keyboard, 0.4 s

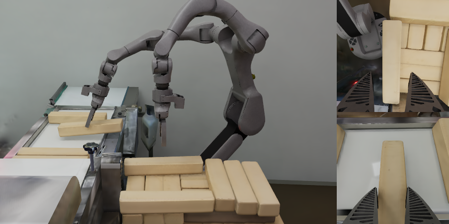R -449 779 1964, -37 93 0, 1 1 100, 75. L -25 690 1536, 0 100 0, 9 0 -100, 97. Camera 876, 0 34 94, 100 0 0

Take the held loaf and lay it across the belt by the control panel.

R> d1 f3 s1 z23
